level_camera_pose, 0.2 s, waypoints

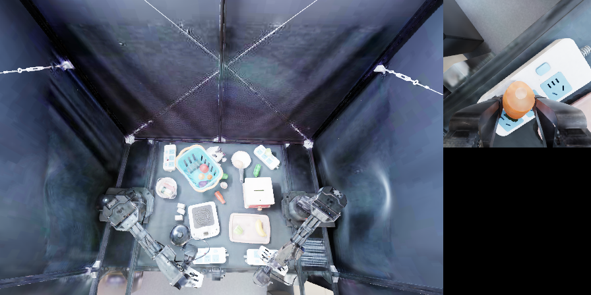R 260 1207 -42, -5 100 -6, -77 0 64, 33. L -120 1068 -99, 7 100 -6, -96 8 25, 62. Camera 1253, 2 90 44, 100 -2 0
R565802239495600494423500564033 L470767225507600494404508525062

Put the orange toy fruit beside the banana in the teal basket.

R563786241494600494426500568028
